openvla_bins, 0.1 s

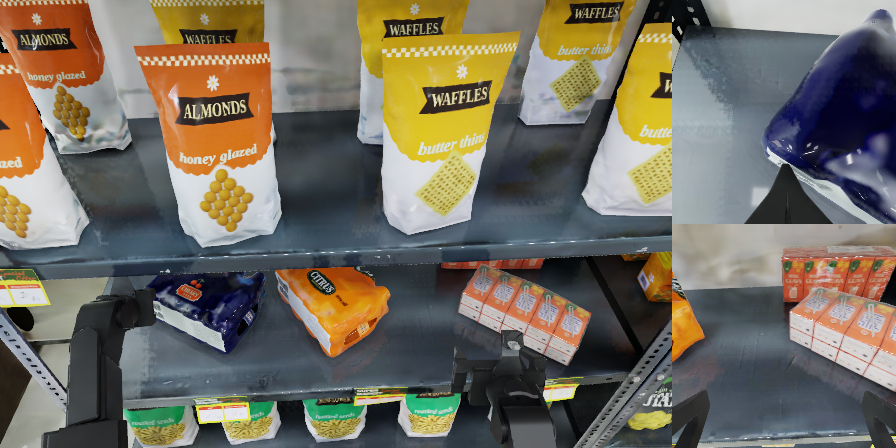R 259 221 833, -1 -37 93, 100 0 1, 99. L -387 161 982, 1 2 100, 99 -11 0, 0. Camera 869, -2 -73 -68

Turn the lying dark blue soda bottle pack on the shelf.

128 128 128 128 128 128 253 129 124 132 126 129 126 0
